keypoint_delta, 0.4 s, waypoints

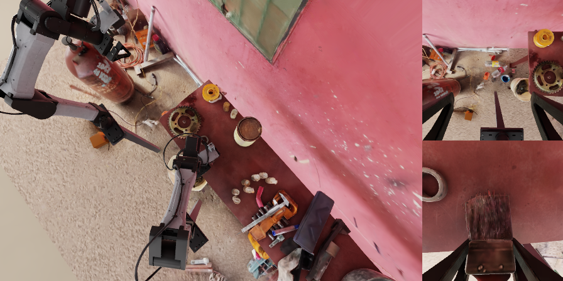R -45 892 66, 19 98 10, 59 -3 -81, 47. L -330 635 468, 36 88 32, 66 0 -76, 98. Camera 946, 0 98 18, 100 0 0

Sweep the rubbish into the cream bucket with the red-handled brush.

R448510488534499452474501516 L500500500
